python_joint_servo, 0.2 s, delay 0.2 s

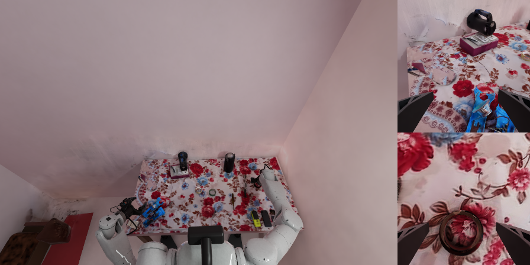R joints -41 -40 32 -53 82 53 -12, 537 -444 28, 34 -6 -94, -15 -99 1, 81. L joints 103 -74 -140 -112 14 35 -83, 361 399 182, 75 -35 -57, -41 -91 2, 90. Camera -86 17 1300, 68 0 -73, -2 -100 -1
right.servo_j([-0.719, -0.699, 0.551, -0.923, 1.424, 0.923, -0.216])
right.gripper.move(0.081)
left.servo_j([1.803, -1.288, -2.439, -1.959, 0.250, 0.616, -1.443])
left.gripper.move(0.090)

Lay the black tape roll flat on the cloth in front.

right.servo_j([-0.684, -0.717, 0.446, -0.861, 1.445, 0.873, -0.162])
right.gripper.move(0.025)
